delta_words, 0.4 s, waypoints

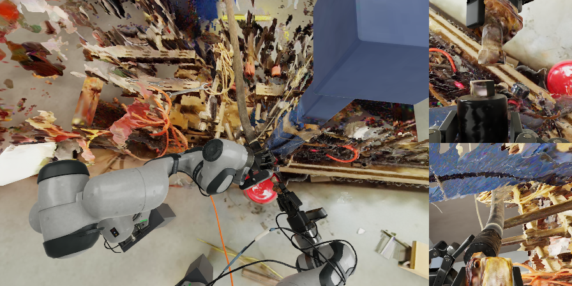R 260 951 96, -43 3 90, -17 98 -12, 42. L 208 933 182, 61 79 2, -73 58 -35, 51. Camera 2101, 0 96 28, 100 0 0

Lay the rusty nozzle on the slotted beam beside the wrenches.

R right 20 up 5 near 35 tipaway 3 ccw 1 tipright 1 close 41 L right 15 near 25 tipnear 4 cw 3 tipright 1 open 12
